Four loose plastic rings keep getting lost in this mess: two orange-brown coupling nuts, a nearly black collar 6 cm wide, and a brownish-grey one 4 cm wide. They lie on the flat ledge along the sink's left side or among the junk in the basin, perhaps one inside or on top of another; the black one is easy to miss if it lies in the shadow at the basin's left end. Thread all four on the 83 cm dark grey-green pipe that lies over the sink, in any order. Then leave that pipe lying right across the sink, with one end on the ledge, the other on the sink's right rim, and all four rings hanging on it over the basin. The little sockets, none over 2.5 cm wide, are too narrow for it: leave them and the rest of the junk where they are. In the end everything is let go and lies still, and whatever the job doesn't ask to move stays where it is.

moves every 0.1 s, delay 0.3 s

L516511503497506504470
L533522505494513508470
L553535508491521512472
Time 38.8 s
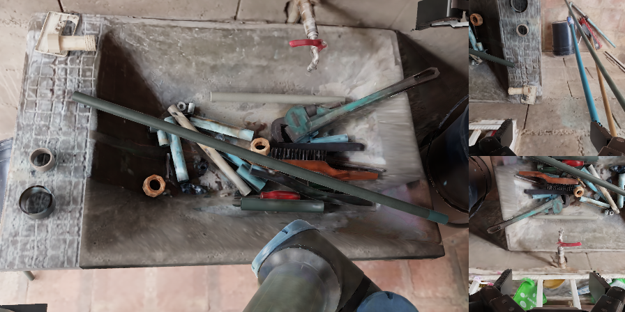C566 R584610350497587549400500495088 L406612340499589546400501494088

L559539509490523514487
L563542511489525515500
L563542511489525515500
L563542510489525515500
L563542510489525515500
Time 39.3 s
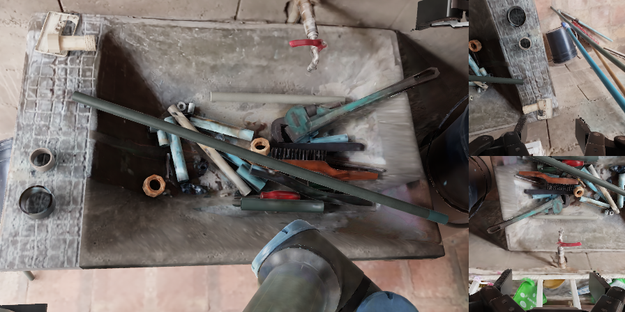C566 R584610350497587549400500495088 L422622343497592538402490516058

L563541511490525515500
L563540511490525514500
L563540511490525514500
L564540511489525515500
L563541511489525515500
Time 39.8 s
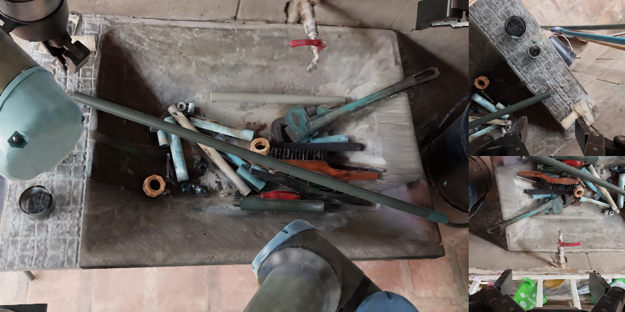C566 R584610350497587549400500495088 L453644349486596523423474559058

L563541511489525514500
L562542510489524513500
L562542509489523512500
L561543508489522511500
L559543507488521510500
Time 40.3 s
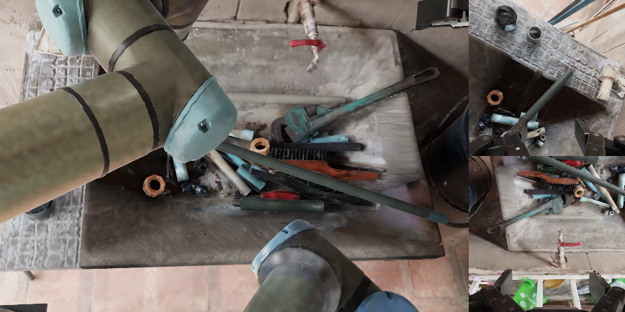C566 R584610350497587549400500495088 L482662355472595514459474587058

L558544506488519509500
L558544505487518508500
L557545505488517507500
L557545504487517507500
L556546503487516506500
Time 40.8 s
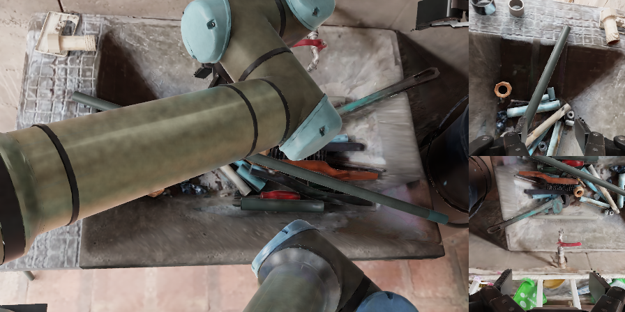C566 R584610350497587549400500495088 L509682359460591508493489599058

L556546503487516506500
L553545502489514505500
L551545501490513505500
L542543497493508503500
L536541494496504502500
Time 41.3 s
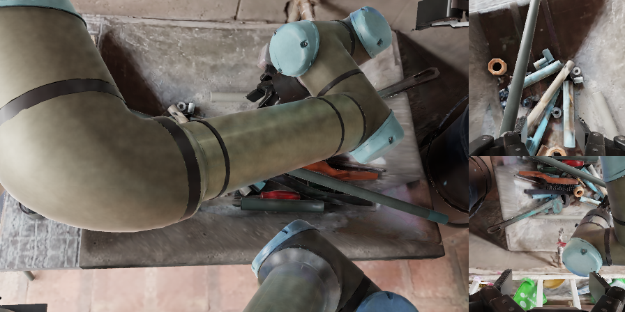C566 R584610350497587549400500495088 L534703361453588501519509598058

L527535492
L524530493
L513517496
L506507499
hold
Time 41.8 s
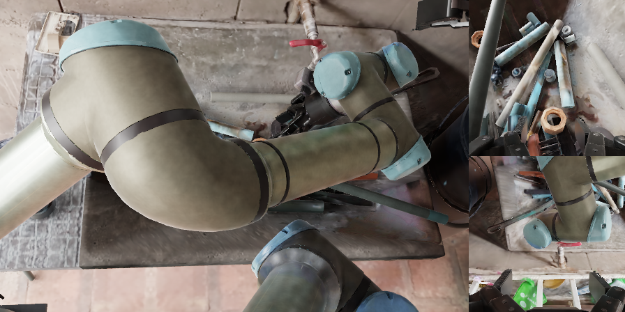C566 R584610350497587549400500495088 L550719360450586498528518594058

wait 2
L495511501
L489522502499500500500
L483533502
L482535502498501501500
L484531501
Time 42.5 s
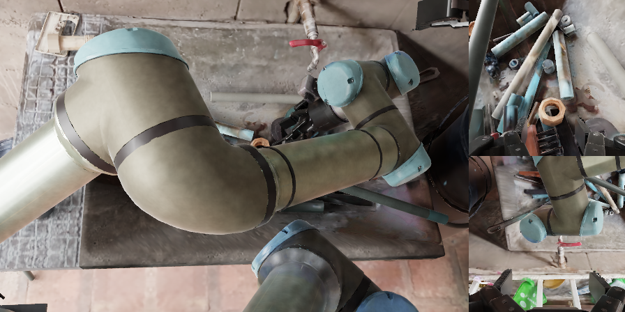C566 R584610350497587549400500495088 L553725359450586498528518594058

L486524501
L489517500
L490515500
L494509500
L497505500
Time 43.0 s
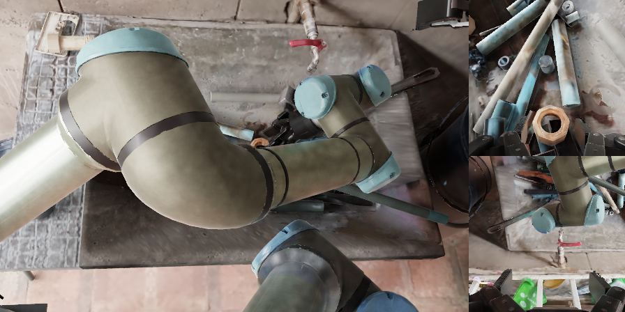C566 R584610350497587549400500495088 L546738360449586497528520594058

hold
hold
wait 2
R500500500500500500464 L500500500500500500460
R500500500500500500464 L500500500500500500460
R500500500500500500466 L500500500500500500460
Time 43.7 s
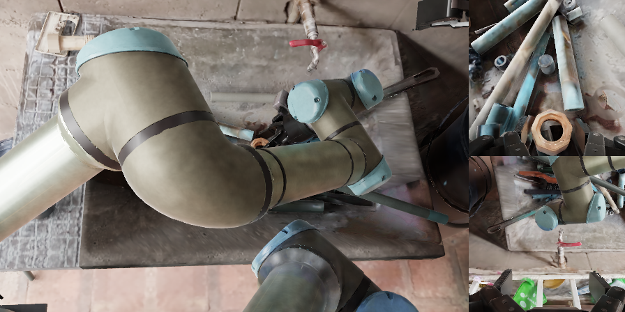C566 R584610350497587549400500495088 L544741360449586497528520594058

R500500500500500500481 L500500500500500500460
L500500500500500500460
L500500500500500500460
L504490500
L508480500
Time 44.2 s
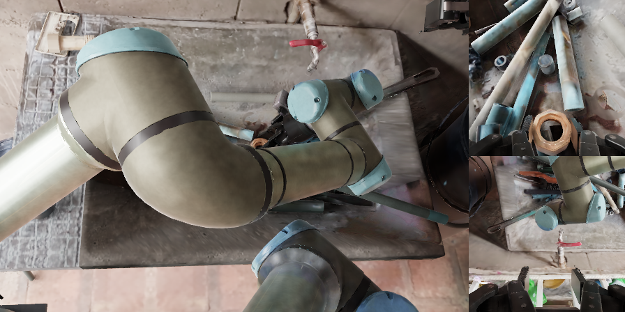C566 R584610350497587549400500495052 L544741360449586497528520594045

L506465502
L502456503500500498490
L485446507499499494490
L471442509499499492490
L457443510498498489490
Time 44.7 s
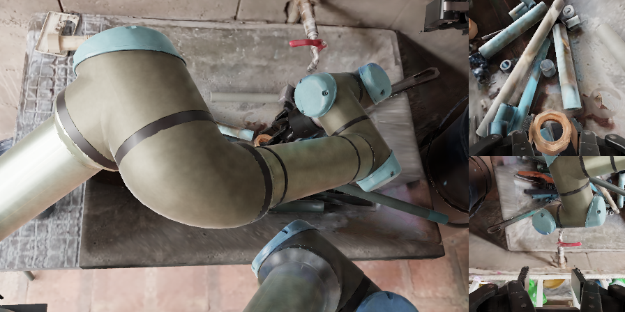C566 R584610350497587549400500495052 L546734360449586497528520594045

L454445509498499487490
R490517499500493500500 L447452507497498482490
R480535498500486500500 L443457506497498479490
R468554497499478499500 L438463505496497476490
R465558496499476499500 L437465505496497475490
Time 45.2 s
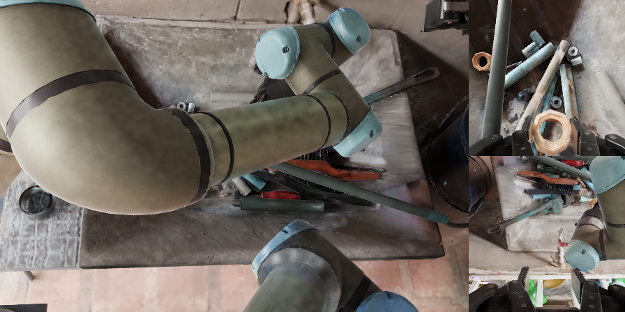C566 R584610350497587549400500495052 L532712363460592494529519594045

R462562496499474499500 L436469504495497474490
R463562496500474500500 L435471503496497474490
R462563496500474500500 L434476503496497474490
R463564495499474500500 L433480503496497474490
R463564495499474499500 L434487503495497474490
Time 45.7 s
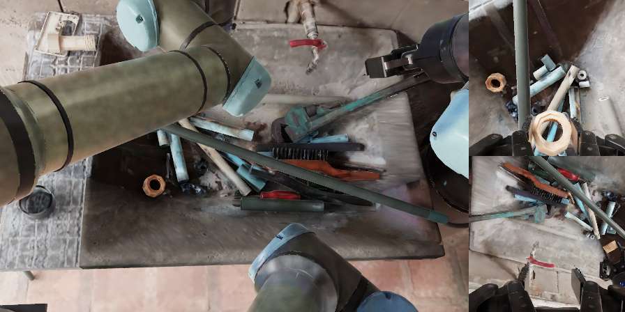C566 R570635348482588544408500461052 L502694365500599488531512594045

R463564495499474499500 L434491503496497474490
R463563496499474499500 L436496503496497475490
R463564495499474500500 L436498503496497476490
R463564495499474500500 L447500502496498480490
R463564495499474500500 L456501501497498484490
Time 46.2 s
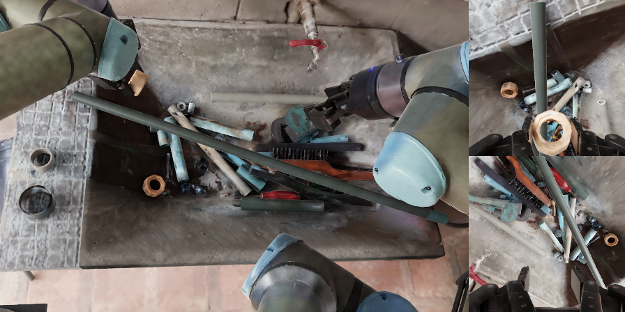C566 R553664345467588533431501428052 L472687365541590483530504595045

R466558495499476499500 L477501500499499491490
R470552495499478499500 L490499501500499496490
R482530497500487500500
R492513499500495500500
hold
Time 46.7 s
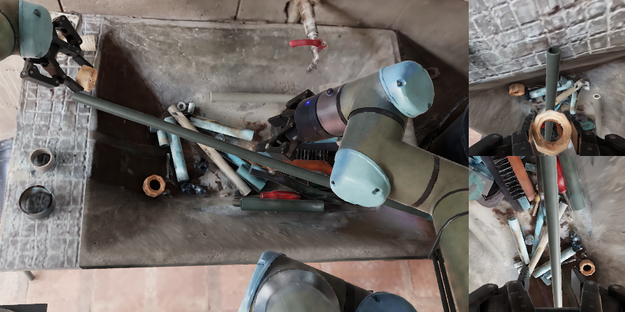C566 R537691343457589516465500406052 L452687365563576482527500596045

hold
hold
hold
hold
hold
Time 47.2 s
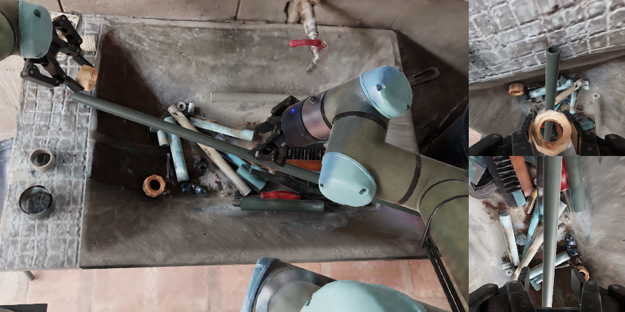C566 R534697342456589513472500404052 L452687365563576482527500596045

R496510501
R492520502
R488531503
R487534504
R486534504
R487531503
R489524502
R492519502
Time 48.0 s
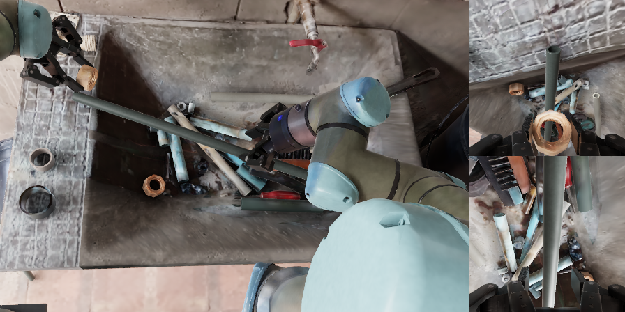C566 R531706343457589513472501404052 L452687365563576482527500596045

R495510501
R498504500
hold
hold
hold
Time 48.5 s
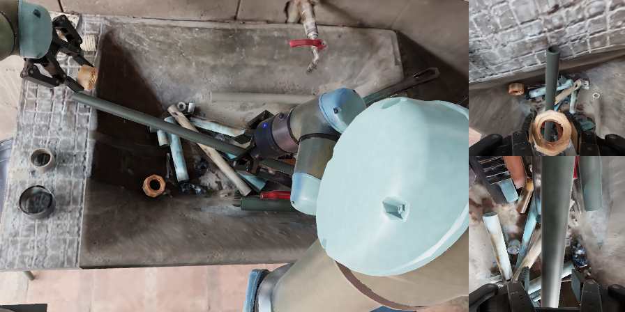C566 R526716344457589513472500404052 L452687365563576482527500596045

hold
R500500500499501500460
R500500500500501500460
R500500501500501500460
R500500501501500500465
R500500500500500500478
R500500500500500500478
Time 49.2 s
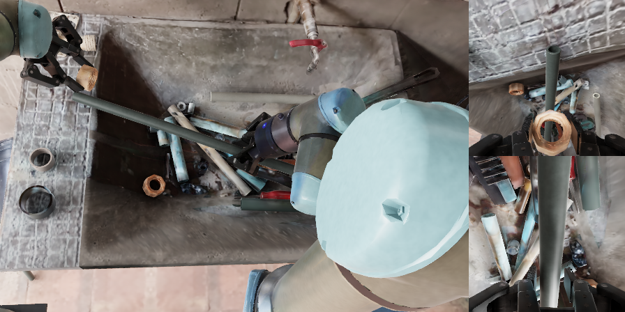C566 R526716344457589513471499404036 L452687365563576482527500596045

R504496499500500502478
R507491498501500503490
R513488496501500504490
R515489495501500503490
R521493493501500503490
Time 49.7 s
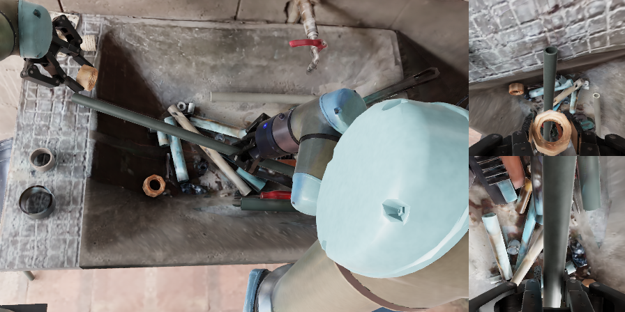C566 R526716344456589513471500404023 L452687365563576482527500596045

R523495492
R526496491501500502490
R525495492
R525496492501500502490 L501511501
R523497492 L502522501500501500490
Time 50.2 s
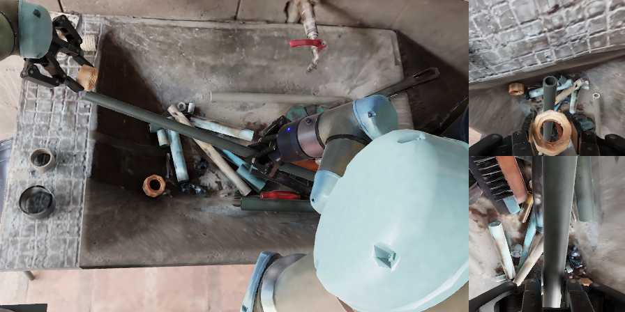C566 R535712342452586514471500404023 L452687365563576482527500596045

R515498495 L503531502
R506499498 L503532502
L502521501
L501510500
hold
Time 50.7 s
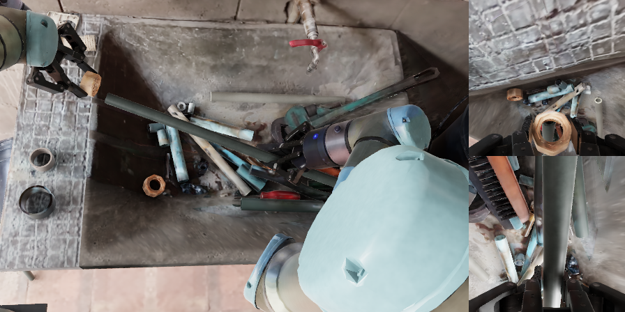C566 R545710339450585515471500404023 L453694366563576482528500596045

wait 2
L503504498500501501490
L506508496501500502490
L512509493
L516507492
L520504493
L522502493
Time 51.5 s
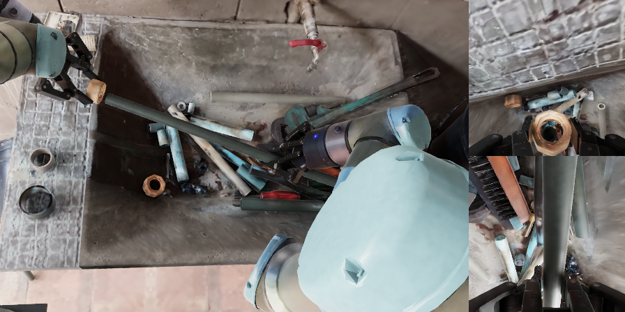C566 R545710339450585515471500404023 L455700365562577482528500596045

L532503490
L542504486
L553505482
L558505481
L561507480
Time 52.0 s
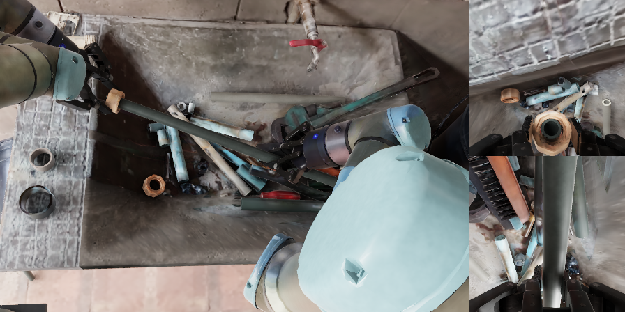C566 R545710339450585515471500404023 L466702361561577482528500596045

L562507480
L561507480
L561507479
L559507480
L557507481
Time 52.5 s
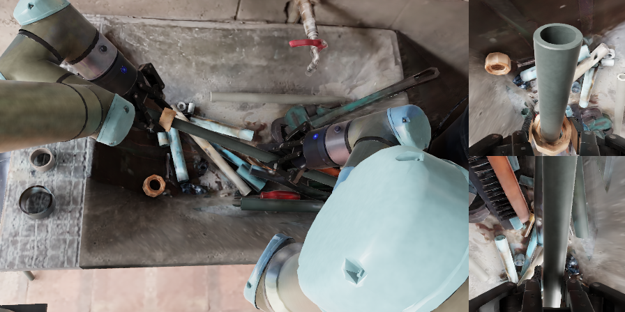C566 R545710339450585515471500404023 L493704354561577482528500596045

L547505485
L539504489
L521502494
L509501498
hold
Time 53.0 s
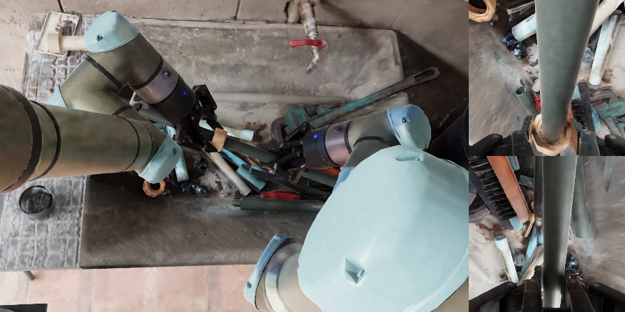C566 R545710339450585515471500404023 L518707346561577482528500596045

hold
L500500501500500501516
L500500501500500501516
L495487502502502500516
L490474504504504499511
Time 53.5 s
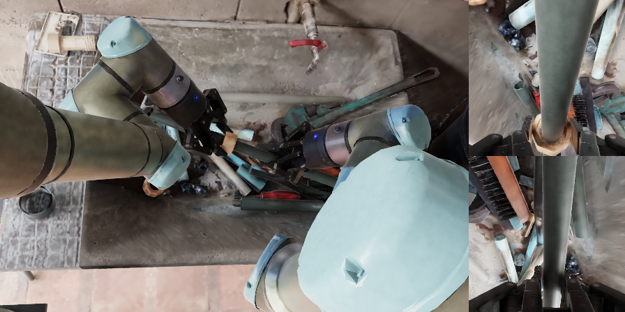C566 R545710339450585515471500404023 L522707345561577482528500596045

L480463502512514499500
L474462499518521499500
L472472492525531498500
L473485487527534498500
L474495483530537499500
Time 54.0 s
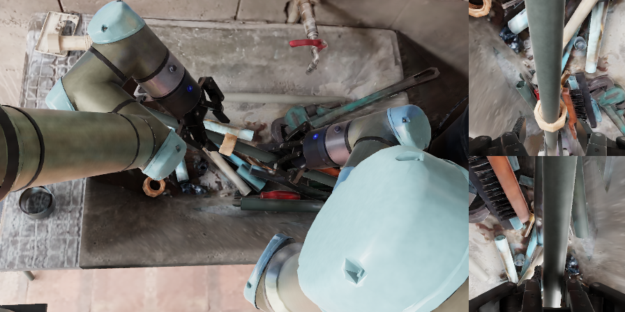C566 R545710339450585515471500404023 L517698346559579483538492592061

L475496483530537499500
L475497483530538499500
L475499484529538499500
L474501485529538499500
L474504486529538500500
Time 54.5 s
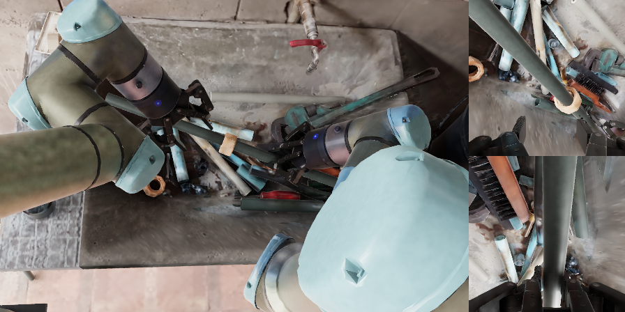C566 R545710339450585515471500404023 L505692339553584489577458547061

L473508486529538501500
L473511487528539501500
L472518489527539502500
L471523491527540503500
L470531492527539504500
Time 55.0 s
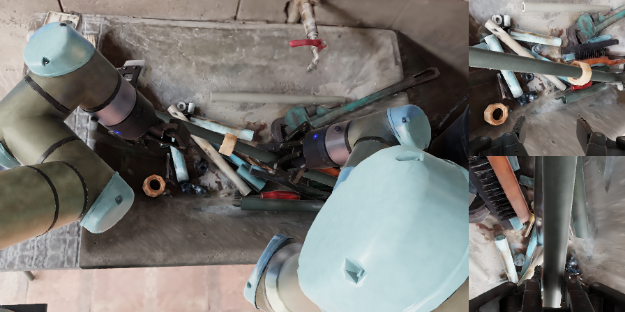C566 R545710339450585515471500404023 L494693333548588498585454474061

L469535493526540505500
L474542495525538506500
L479546497524538507500
L494543500518528506500
L504538502512520504500
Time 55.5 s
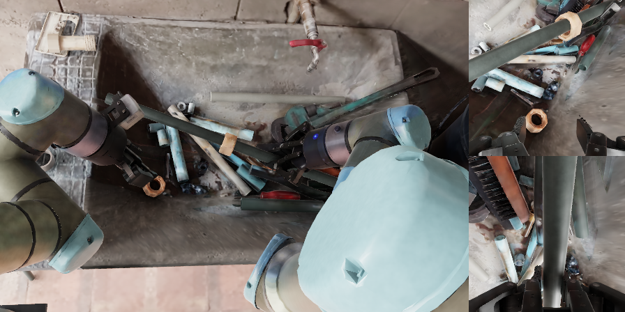C566 R545710339450585515471500404023 L481705329544590507550483415061

L508521502505508502500
L503510500502503501500
hold
hold
hold
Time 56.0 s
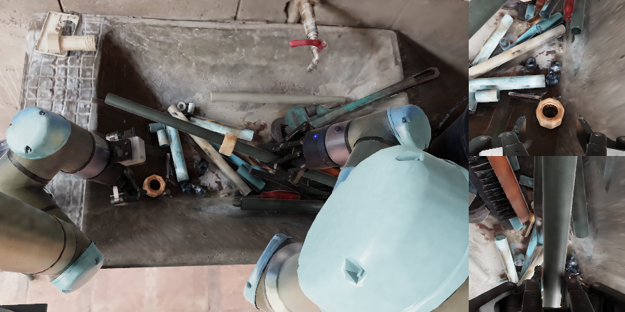C566 R545710339450585515471500404023 L479721329541590513518506402061

hold
L503511500
L508520501
L512529503
L514530504500501499500
L512526504
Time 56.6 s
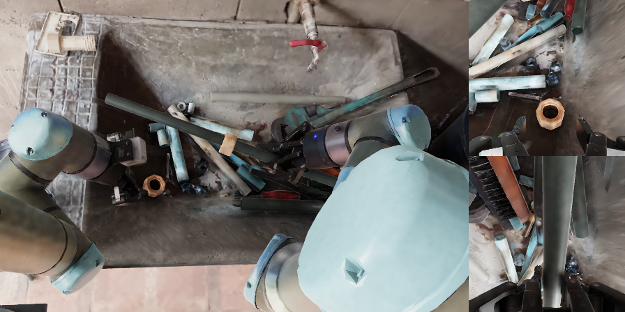C566 R545710339450585515471500404023 L480723329541590513518506402061

L510520503
L508514502
L507513502
L504507501
L502503501
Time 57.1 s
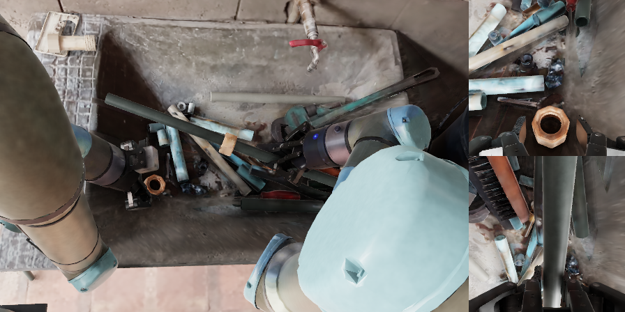C566 R545710339450585515471500404023 L485734330541590512517505402061

hold
hold
L500500500500499500460
L500500500500499500460
L500500500500500500460
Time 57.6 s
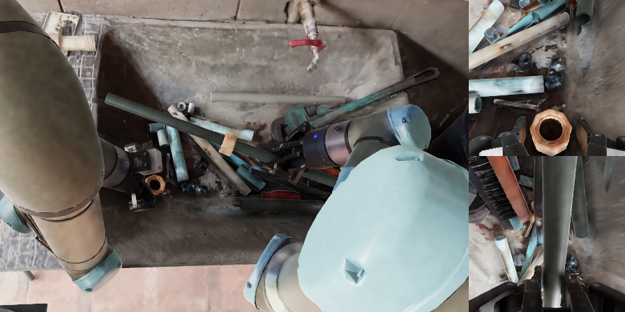C566 R545710339450585515471500404023 L486737331541590512517505402061

L500500500500500500460
L500500500500500500460
L500500501500500500460
L498489500
L495478499
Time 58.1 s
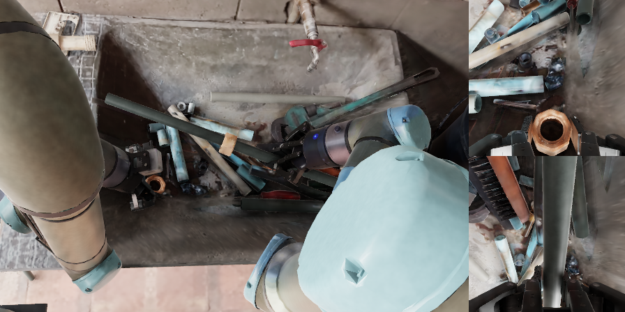C566 R545710339450585515471500404023 L486737331541590513518506402046

L489461499497495499490
L484455499495491498490
L476444501488481496490
L471441503483474495490
L468443509478465494490
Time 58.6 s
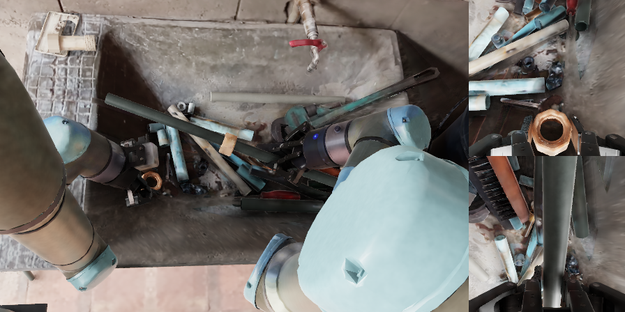C566 R545710339450585515471500404023 L484728330541590512521503402046

L469450513476463495490
L472462517475462496490
L475468519474463497490
L477477521474462498490
L478480523473462498490
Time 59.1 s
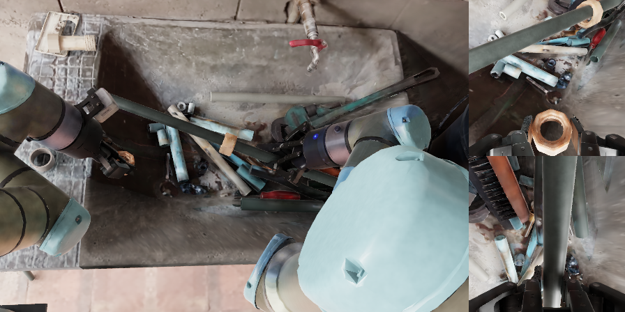C566 R545710339450585515471500404023 L470704333545589505561474425046

L479484524473462498490
L480486524473463498490
L480488524473463498490
L481488524473463499490
L483491526472463499490
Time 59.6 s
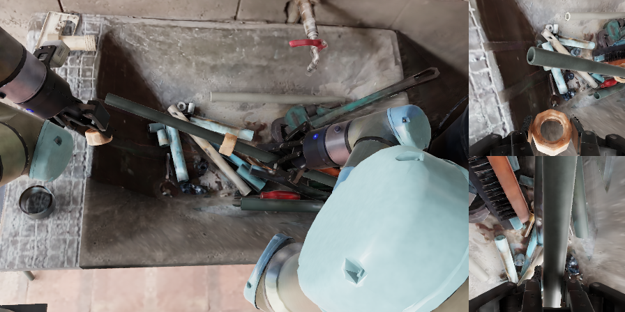C566 R545710339450585515471500404023 L460694342549587495586451488046

L485493527472463500490
L490501529471464501490
L494506529470465502490
L499513531470466502490
L501516531471467503490
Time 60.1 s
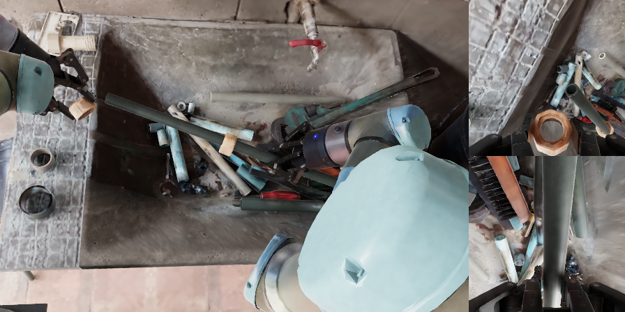C566 R545710339450585515471500404023 L452690353556582489571459557046

L506517521476474503490
L510515509481481502490
L508509501491491501490
L505504501496496500490
hold
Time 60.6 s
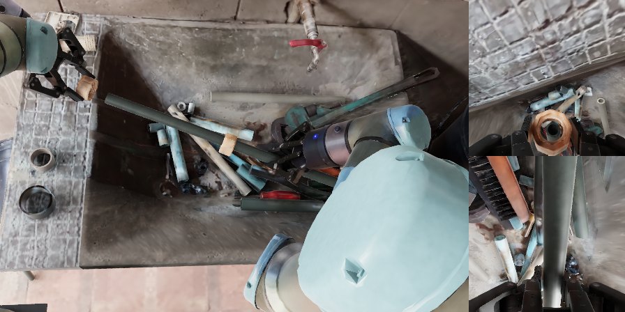C566 R545710339450585515471500404023 L452696365561577482533495594046

hold
hold
hold
L504503499501500501490
L508508498501500502490
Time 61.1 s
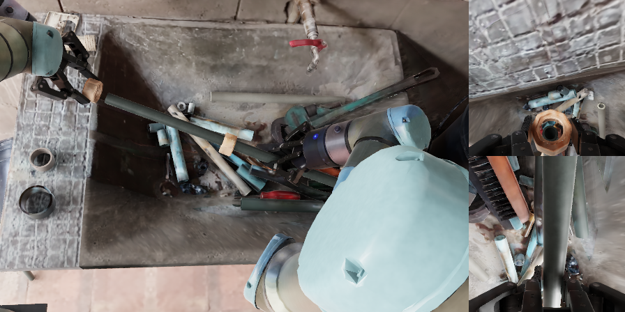C566 R545710339450585515471500404023 L453698365562576481528501596046

L515509495
L518507493
L522504491
L523503491
L535503488
L545504485
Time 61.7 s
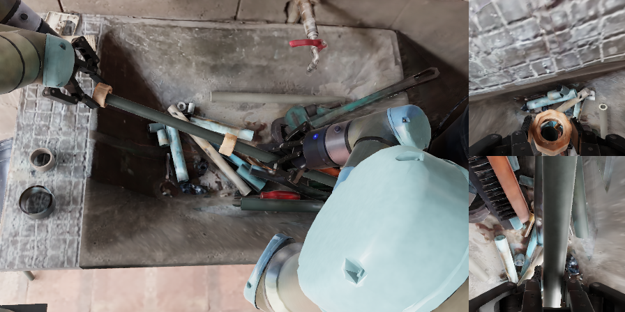C566 R545710339450585515471500404023 L459701364561577482528500596046

L558505480
L561505479
L565506477
L564507478
L562507478
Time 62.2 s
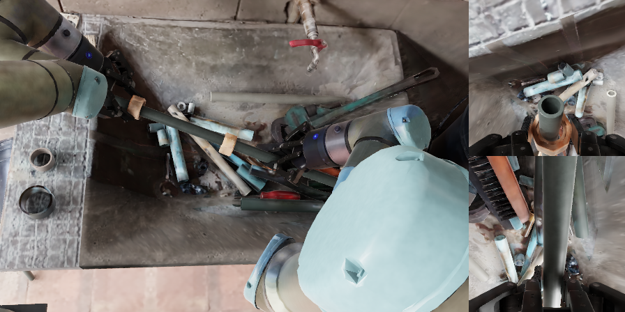C566 R545710339450585515471500404023 L475702359561577482528500596046

L560507479
L549505483
L540505486
L521502493
L509501497
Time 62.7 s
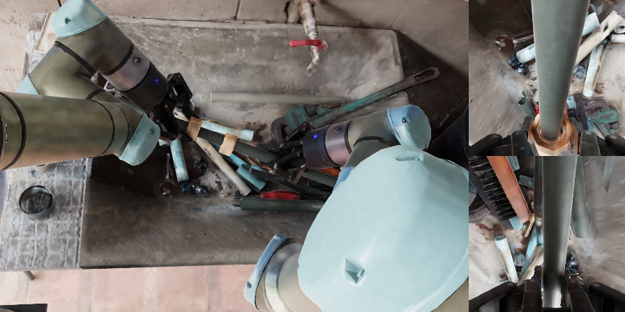C566 R545710339450585515471500404023 L506705350561577482528500596046

hold
hold
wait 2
L500500500500500501540
L500500500500500501540
L496488501501500503540
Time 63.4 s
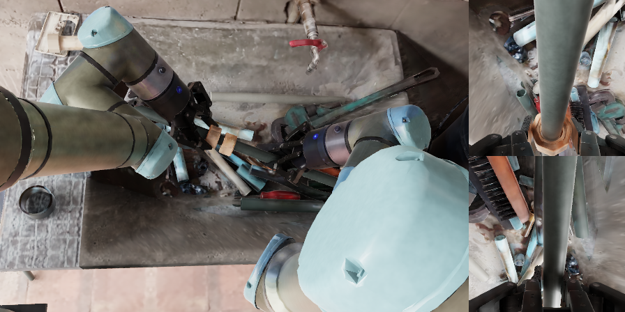C566 R545710339450585515471500404023 L514706347561577482528500596046

L491476503502500504532
L478463500504500511520
L467461495506500517508
L452471481509500527500
L443486471511501533500
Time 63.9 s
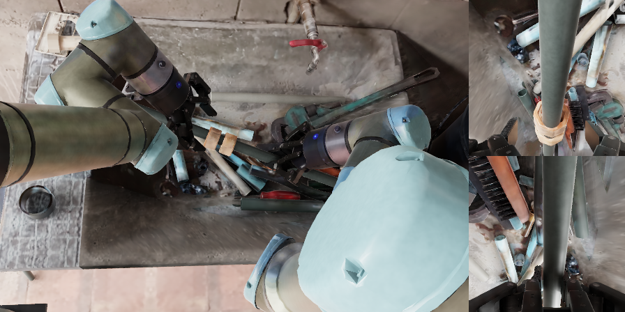C566 R545710339450585515471500404023 L512701348557580483528501596082

L436498463512501537500
L435499463512500536500
L435502462512500536500
L436505462512500535500
L436509463512501535500
